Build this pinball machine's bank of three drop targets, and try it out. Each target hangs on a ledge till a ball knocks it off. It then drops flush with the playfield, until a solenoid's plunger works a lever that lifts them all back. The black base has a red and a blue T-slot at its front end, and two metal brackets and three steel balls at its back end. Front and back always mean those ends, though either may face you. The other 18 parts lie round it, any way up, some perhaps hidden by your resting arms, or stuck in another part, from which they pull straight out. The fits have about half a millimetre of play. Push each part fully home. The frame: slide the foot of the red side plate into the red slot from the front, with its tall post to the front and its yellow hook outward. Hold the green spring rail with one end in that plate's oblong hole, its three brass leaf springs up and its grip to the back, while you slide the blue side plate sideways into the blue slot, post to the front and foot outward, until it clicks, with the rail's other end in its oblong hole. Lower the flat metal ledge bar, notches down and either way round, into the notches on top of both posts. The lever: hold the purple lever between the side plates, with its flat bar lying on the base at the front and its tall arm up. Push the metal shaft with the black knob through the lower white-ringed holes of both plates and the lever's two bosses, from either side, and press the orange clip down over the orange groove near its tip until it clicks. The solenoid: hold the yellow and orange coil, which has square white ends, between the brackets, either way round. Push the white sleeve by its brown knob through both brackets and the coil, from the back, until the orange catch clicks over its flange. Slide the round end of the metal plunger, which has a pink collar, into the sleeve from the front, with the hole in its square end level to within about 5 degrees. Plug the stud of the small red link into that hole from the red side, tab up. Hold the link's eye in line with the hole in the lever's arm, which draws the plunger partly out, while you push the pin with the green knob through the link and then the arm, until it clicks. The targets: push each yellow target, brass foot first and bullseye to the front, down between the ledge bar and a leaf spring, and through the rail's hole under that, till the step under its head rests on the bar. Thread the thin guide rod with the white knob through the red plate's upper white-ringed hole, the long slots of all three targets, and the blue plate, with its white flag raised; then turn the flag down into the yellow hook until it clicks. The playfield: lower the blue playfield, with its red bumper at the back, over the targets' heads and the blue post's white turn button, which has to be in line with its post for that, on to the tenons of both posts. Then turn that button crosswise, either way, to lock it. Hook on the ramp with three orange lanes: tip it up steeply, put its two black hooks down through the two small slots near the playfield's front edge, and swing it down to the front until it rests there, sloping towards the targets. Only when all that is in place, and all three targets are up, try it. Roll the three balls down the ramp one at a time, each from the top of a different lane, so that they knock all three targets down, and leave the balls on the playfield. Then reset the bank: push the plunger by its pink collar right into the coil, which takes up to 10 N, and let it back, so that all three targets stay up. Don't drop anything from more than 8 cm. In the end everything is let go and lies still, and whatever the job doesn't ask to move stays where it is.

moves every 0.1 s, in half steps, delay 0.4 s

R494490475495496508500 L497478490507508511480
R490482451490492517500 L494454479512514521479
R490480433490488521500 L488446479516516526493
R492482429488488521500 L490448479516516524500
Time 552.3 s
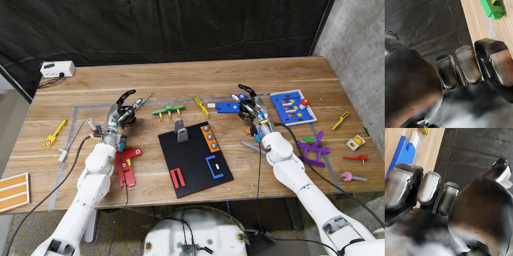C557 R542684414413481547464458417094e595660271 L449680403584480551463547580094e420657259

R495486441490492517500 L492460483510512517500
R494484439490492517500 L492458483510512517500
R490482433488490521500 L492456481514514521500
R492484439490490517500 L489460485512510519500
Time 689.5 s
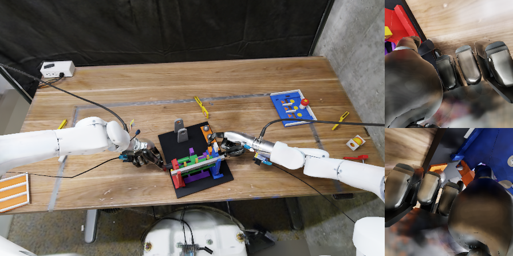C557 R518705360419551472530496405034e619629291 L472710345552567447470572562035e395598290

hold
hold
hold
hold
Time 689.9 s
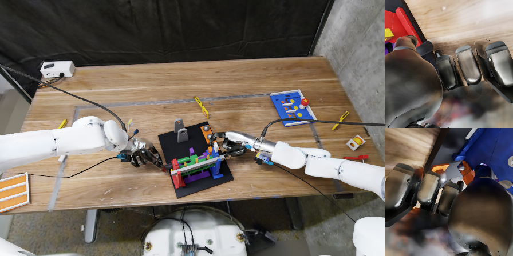C557 R519705361419551472530495405034e620628290 L471709345552567447470572562040e395597289

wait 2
R514490505 L482478516
R527482511 L469458531
R535478515 L462450547
R551480517503500494500 L479468530
R567480516505500488500 L493488515
R563482518507500489500 L502498500
R563488512509498485518
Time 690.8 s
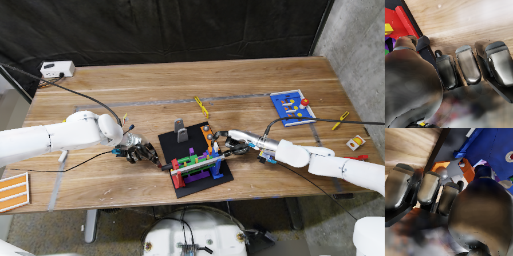C557 R523702362419551471530495405034e622626290 L466703349552567447470573562040e394595289

R568496506510496479518
R570498506510498477509
R570498508512498477500
R572498507512498477500
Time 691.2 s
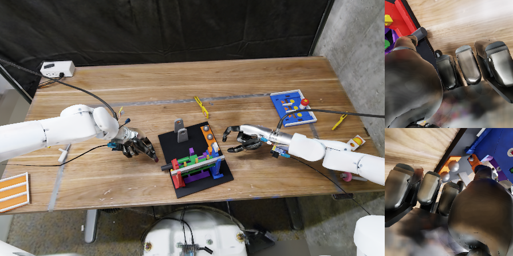C557 R535699364424559473531497405043e626620287 L465702351552567447470572562040e394593289

R570498508512498479500
R570498508512498479500
R572498507512498477500
R568496506510498477500
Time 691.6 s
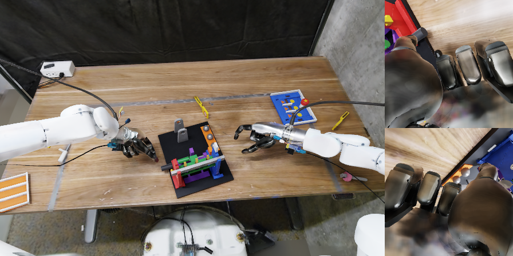C557 R551699365436574477533499406051e630613283 L465702351552567447470572562040e394593289

R568496506510498477500
R572496507512496477500
R570498508512498479500
R568496508512498479500
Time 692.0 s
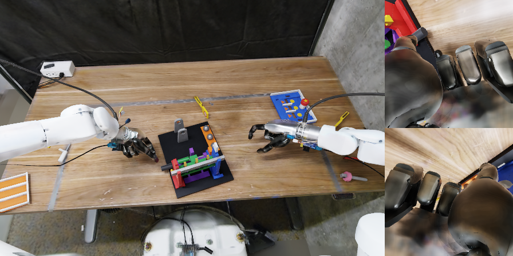C557 R563699365448583481535500406051e633608280 L465702351552567447470572563040e394593289

R572498507512498477500
R570498504512502477500e506532436
R575506495513504473500e508528430
R590512486513502469500e508520430
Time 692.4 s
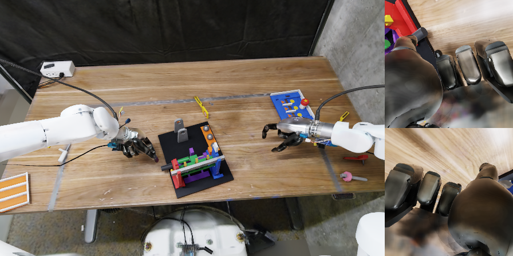C557 R576699366461591485539502408051e635604276 L465702351552567447470572563040e394593289

R596510487513500467500e508512438
R607508490515500465500e507504444
R609506492515498467500e506498452
R593508491511498473500
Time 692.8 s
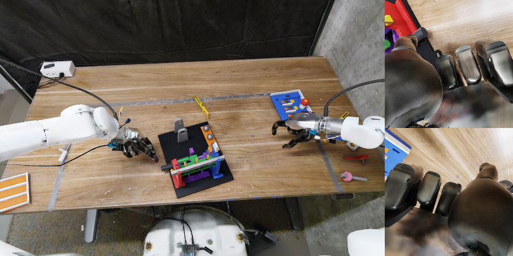C557 R586698369472596491540504409051e635606271 L465702351552567447470572562040e394593289

R577508493508500477500
R573510495508498475500e503518468
R569506496508498479500e501536466
R564502500512500483500
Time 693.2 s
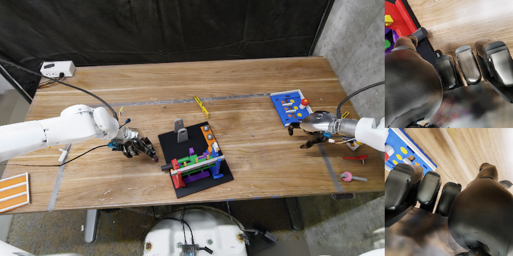C557 R604698369492600501543505410051e636608264 L465702351552567447470572562040e394593289

R570498506512500481500
R564502502510500481500
R568502500510498479500e496540474
R570504500512498479500e495546471
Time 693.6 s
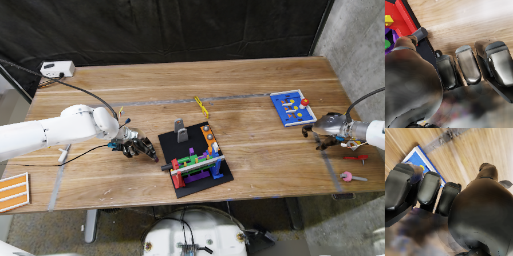C557 R618699368509599508546503411051e637610259 L465702351552567447470572562040e394593289

R560498508514500483500
R562494508512498481500
R570500502510498479500
R568504498510498481500e496522482
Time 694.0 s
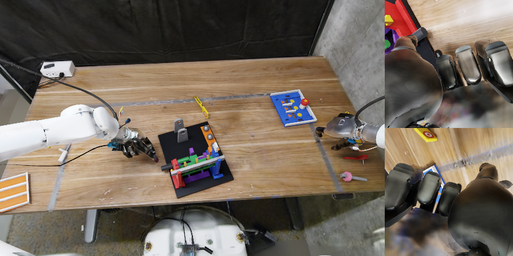C557 R632700368525596515548502412051e637613254 L465702351552567447470572562040e394593289

R566506498510500481500e494526481
R558504501510500483500
R550498505509500485500
R542504498505500488500
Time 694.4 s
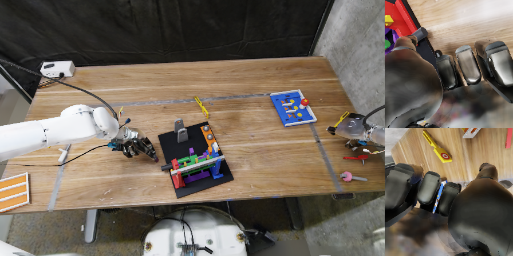C557 R645699370538589524551501414051e636616251 L465702351552567447470572562040e394593289

R524506496503500494500
R520510500
R518514502502500496500e495518506
R520516502e493520505
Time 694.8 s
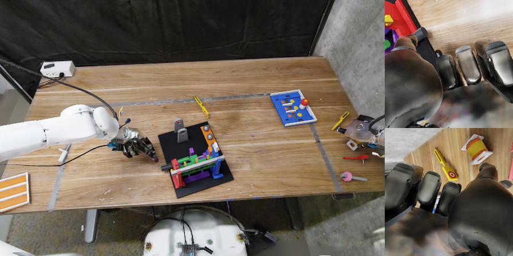C557 R655699371547583530552501414051e636619249 L465702351552567447470572562040e394593289

R510514503
R512512503
R514512503
R514512503500500496500
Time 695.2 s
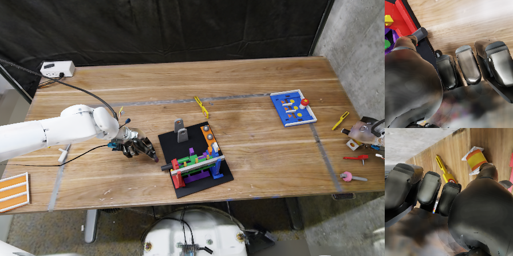C557 R658701371549581531552501415051e635620249 L465702351552567447470572562040e394593289

R514510503
R506508501
R504502500e496510500
hold
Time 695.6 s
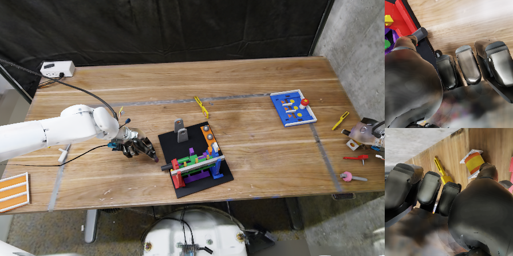C557 R661703372550581531552501415052e635621250 L465702351552567447470572562040e394593289

hold
hold
hold
hold
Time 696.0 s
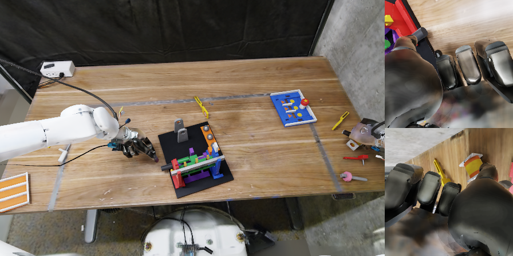C557 R661704372550581531552500415052e635622251 L465702351552567447470572562040e394593289

R510518503
R517530508500502502500
R515530507
R513520509
R511516511
R511516507
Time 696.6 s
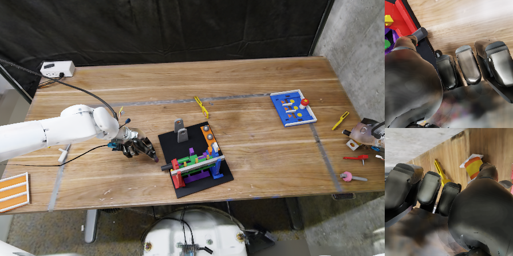C557 R663708372550581530551501414052e634623253 L465702351552567447470572562040e394593289

R506508505
R506508505
R506510505
R508514505
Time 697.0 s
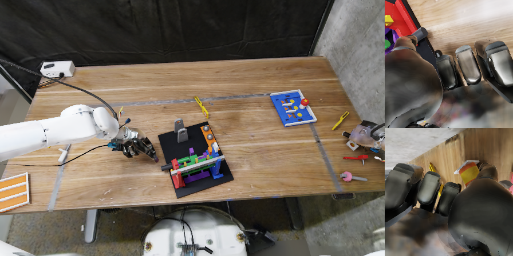C557 R665711374550581530551501414052e633625256 L465702351552567447470572562040e394593289

R502510504500500500489
R498508502500500500489
R494506499500500500486
R494506499500500500490
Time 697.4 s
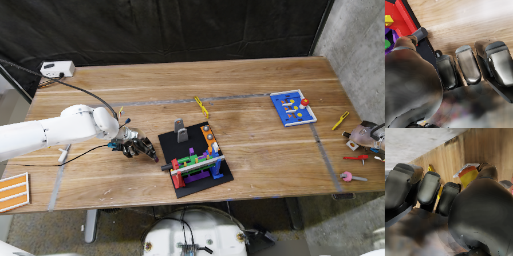C557 R667712375550581530551501414050e633625258 L465702351552567447470572562040e394593289

R496504500500500502466
R498504498500500502469
R498504498498500500471
R498504498498500500471
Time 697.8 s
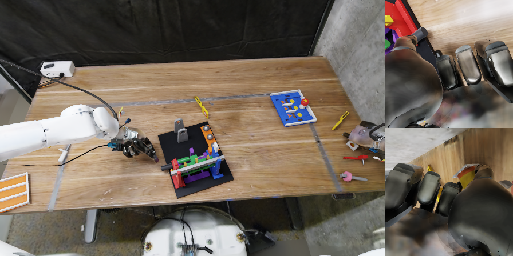C557 R666713375550581531551501414033e632626258 L465702351552567447470572562040e394593289

R496504498500500500471
R498502498
R498502496
hold
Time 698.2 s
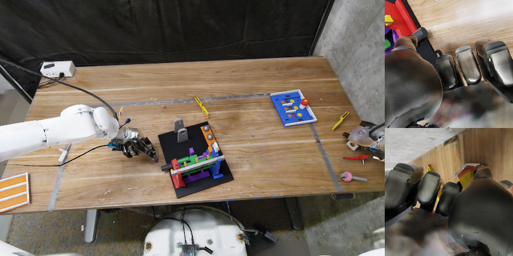C557 R666713375550581531551501414032e632626258 L465702351552567447470572562040e394593289

hold
hold
hold
R498476500
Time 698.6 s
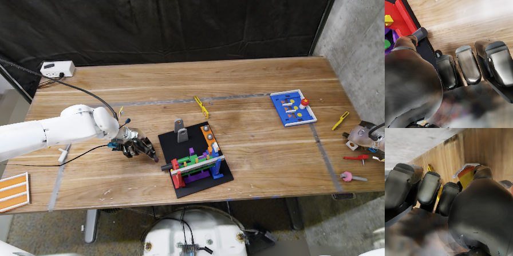C557 R666713375550581531551501414032e632626258 L465702351552567447470572562040e394593289

R496450500
R473438506
R451444510
R437458504
R436466502
R431468504
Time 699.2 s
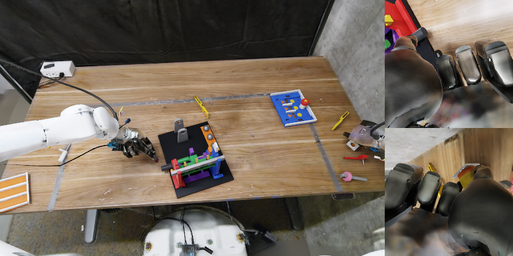C557 R664707375550581529550500413032e633624255 L465702351552567447470572562040e394593289

R427468505
R453476506
R453476506
R441474505
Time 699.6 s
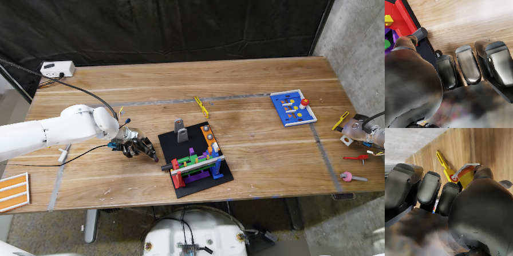C557 R649700374550581529551500414032e634624250 L465702351552567447470572562040e394593289

R425470507
R451478508
R451480508
R441480507504500498490
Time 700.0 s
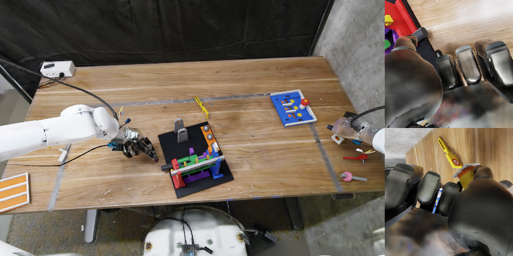C557 R638697374550581529551500414032e633625247 L465702351552567447470572562040e394593289

R421478507
R447486505
R447488507
R439488506
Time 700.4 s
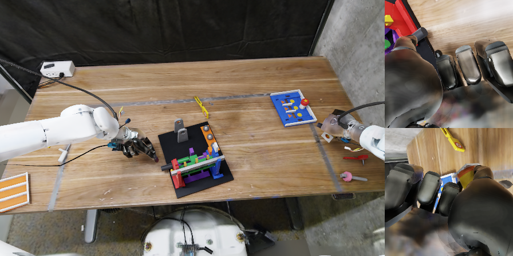C557 R629694374551581530551500414032e633627246 L465702351552567447470572562040e394593289

R419486507
R445488507
R445492507
R437496506
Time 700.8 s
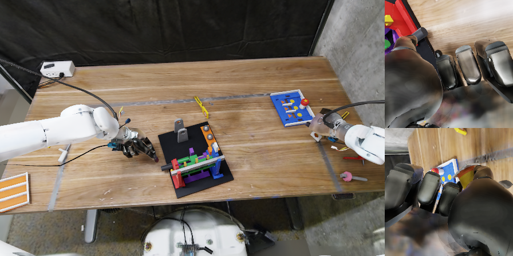C557 R617693374551580530551500414032e632629246 L465702351552567447470572562040e394593289

R419498507
R445496507
R445498507
R437502506
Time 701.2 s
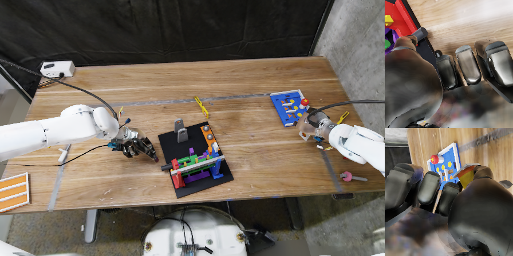C557 R604693374551580530551500414032e630632249 L465702351552567447470572562040e394593289

R419504505
R445498507
R447500509
R439506508
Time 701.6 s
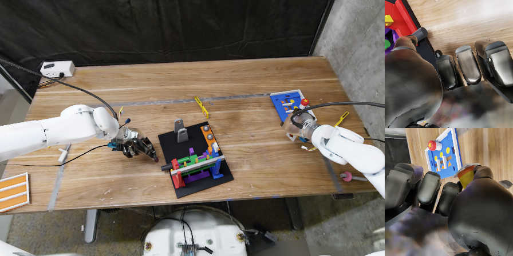C557 R592694374551580530551500414032e628635252 L465702351552567447470572562040e394593289

R421512505504500502490
R445504507
R445506507e484516521
R439510508e476522526
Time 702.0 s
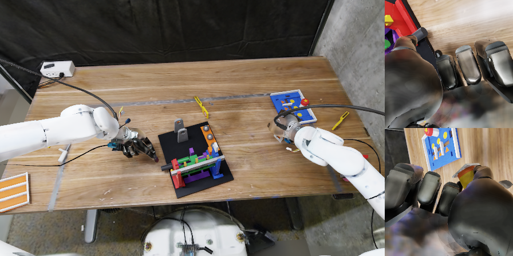C557 R581696374551580530551500414032e625640256 L465702351552567447470572562040e394593289

R427514503
R449506505
R461508506
R469514507
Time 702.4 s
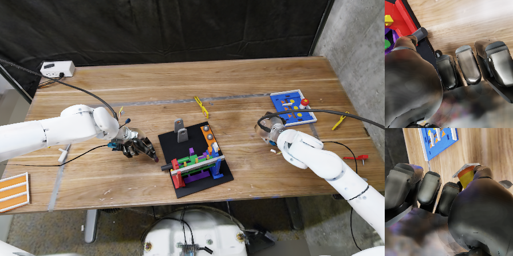C557 R572699374551580531550501414032e620645259 L465702351552567447470572562040e394593289

R467518505
R475514506
R486506505
R493506505
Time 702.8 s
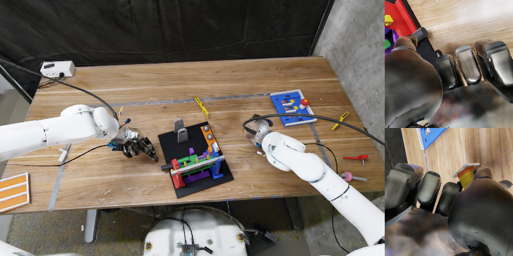C557 R563702374551580531551501414032e616649262 L465702351552567447470572562040e394593289

R499508506
R499510506
R500512504
R500512504
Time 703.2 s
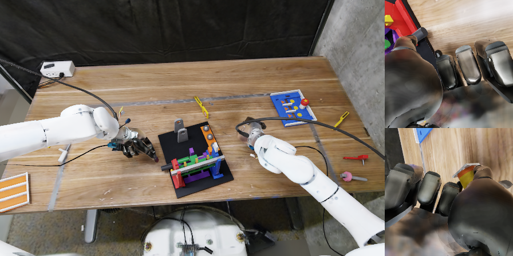C557 R559705374550580531551501414032e613651262 L465702351552567447470572562040e394593289

R500512502
R502506502
hold
R502498504
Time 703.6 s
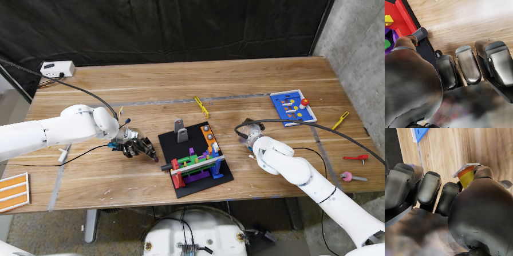C557 R559708375550580531551502414032e612652262 L465702351552567447470572562040e394593289

R501496506
R502496504
R500496504
R500498504
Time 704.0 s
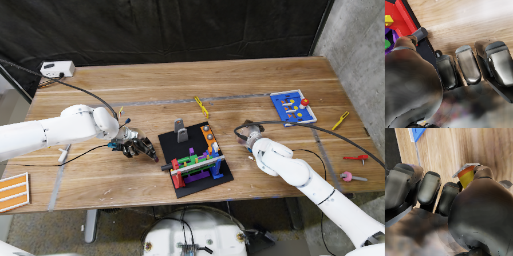C557 R559710375550580531551502414032e612652262 L465702351552567447470572562040e394593289

hold
hold
hold
hold
R500506500
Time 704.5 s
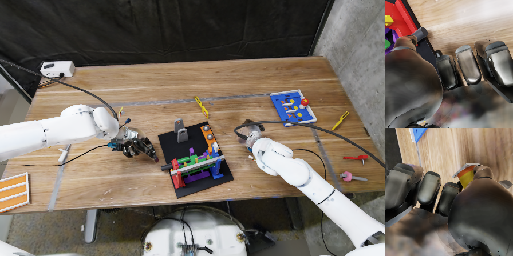C557 R559709375550580532551502414032e612652262 L465702351552567447470572562040e394593289

R500512500500498498490
R500512498
R500512498
R502514500
R500512500
R500506498
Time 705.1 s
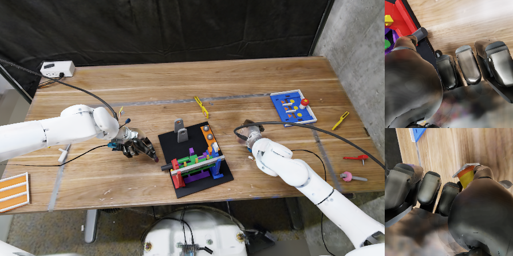C557 R559711375551580532551502414032e612653262 L465702351552567447470572562040e394593289

hold
hold
hold
R502502500502500502514
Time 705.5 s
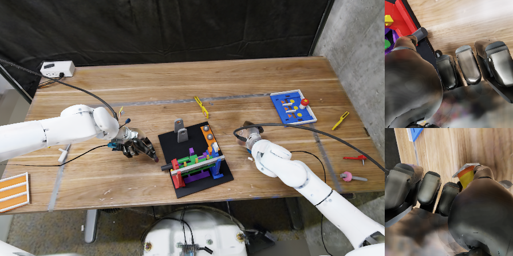C557 R559712375551580532552502414032e611653262 L465702351552567447470572562040e394593289

R502502500502500502509
R506502499500500498518
R504500500500500498512
R500500502500500500505
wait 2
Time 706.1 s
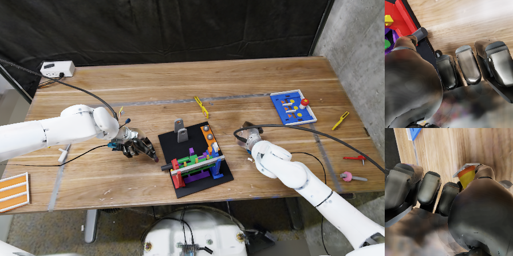C557 R559713375551580533551502414044e611653261 L465702351552567447470572562040e394593289

hold
R502496498500500500512
R504490496500500500512
R504492498500500500505
R504496500
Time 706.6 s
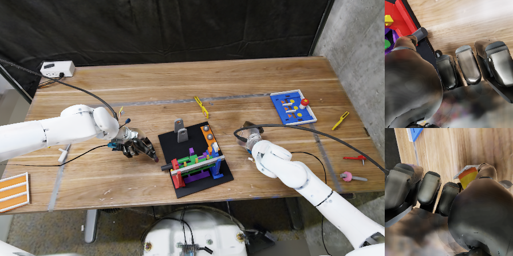C557 R559713375551580533551502414046e612653261 L465702351552567447470572562041e394593289

hold
hold
hold
hold
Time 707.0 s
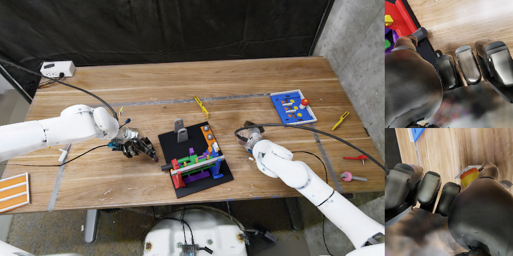C557 R559712375550580533552503414056e612652261 L465702351552567447470572562041e394593289

R489480491 L485496509505510513500
R474458481 L472494518510520523500
R469446485497498508500 L474488522512524527500
R475442492492498517500 L472488520512524527500
R497452506488500525496 L472490520512524527500
R513462513483502529500 L470492519511522529500
R524472518483502529500 L470494517511522529500
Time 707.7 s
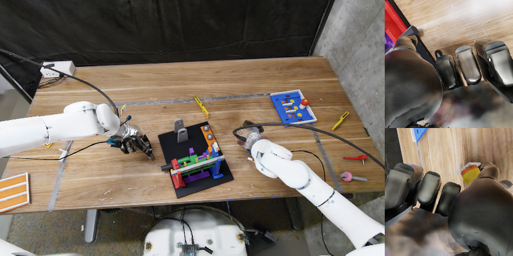C557 R555706372549582531552502415057e613652262 L460701354536576447468564570041e396590291

R524476520483502529500 L470494515512524527500
R527488517481502528500 L468496515512524527500
R524492518483502531500 L468496515511524529500
R524502518481502530500 L468498515509524529500
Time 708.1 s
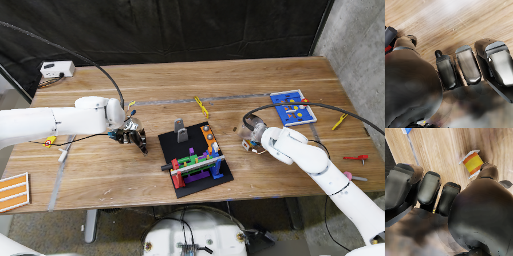C557 R554699372530593520552502415055e616649264 L453700359511586450469550580041e399585296

R525508516481502530500 L468500515509524529500
R523514516481502530500 L466502517511522529500
R523520516481502530500 L466502515511522529500
R521526516481502530500 L466504515511524529500
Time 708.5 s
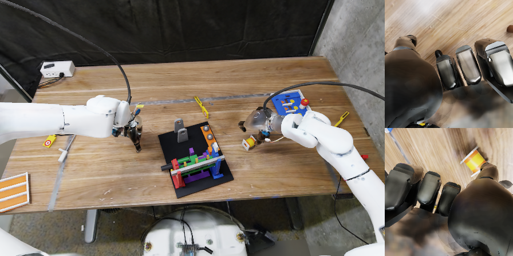C557 R558698374505600505552501415055e618645268 L446699363482590460476535590041e404580300

R517530514479502530500 L466506515511524529500e523496516
R509520511486502517500 L464508515509522529500e523500516
R501506508 L465512511510522527500
R494498503 L465514513509522529500
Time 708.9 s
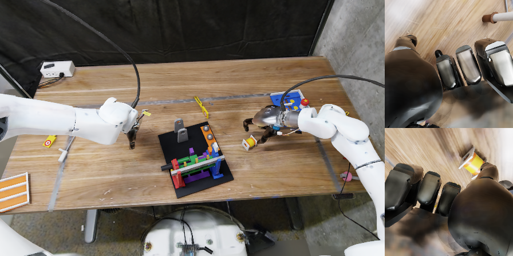C557 R562702375483598491552501414055e617643273 L439699368458587474485522596041e409578304

R496500500 L463514511509522529500
R496502500 L464516515511524529500
R496502500 L461518512511524529500
L461520512509522531500
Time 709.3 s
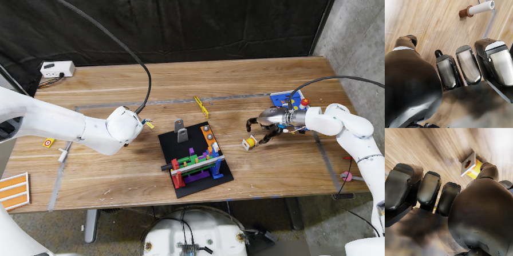C557 R563704377478597487551500414055e616643277 L433700371441579487496513599041e414578307

L461518514509522531500
L462520515511522529500
L459522514511522529500
L459522512509524531500
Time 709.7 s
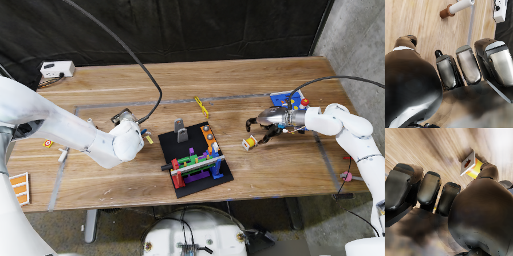C557 R562704377478597487551500414055e616643277 L426702376423564507513504599041e422582311

L461522514509524531500e518558504
L460522516511522531500e508564499
L453524510510516527500
L469518505506512519500
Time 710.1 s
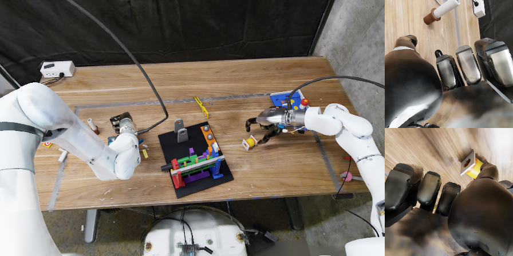C557 R562704377478597487551500414055e616643277 L420705380416548523527500596041e428589314

L477512506503508510500
L479508508
L475506506
L483504508502502502500e469512487
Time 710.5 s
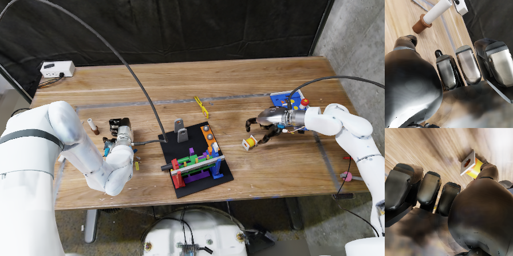C557 R562704377478597487551500414055e616643277 L414709383413530539541499591041e430598314

L485506507e465514485
L478506502500498502500
L485504507
L491502507502500502500
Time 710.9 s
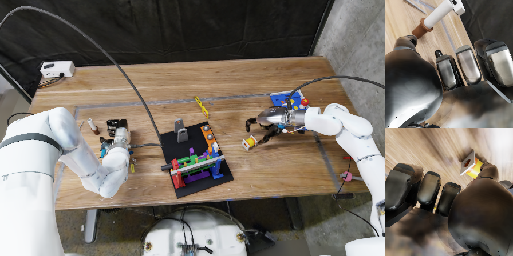C557 R562704377478597487551500414055e616643277 L411710385413528541543500590041e427601312

L494502503e479510488
Le479508488
L494502499
hold
